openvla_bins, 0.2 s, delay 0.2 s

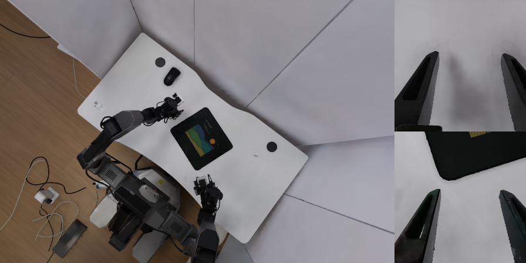R 30 236 1245, -12 -59 80, 97 -24 -4, 51. L -102 -137 1347, 46 -30 84, 63 77 -7, 53. Camera 1369, 0 -10 -99

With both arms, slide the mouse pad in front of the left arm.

113 116 148 121 124 108 120 135 146 129 128 129 135 116
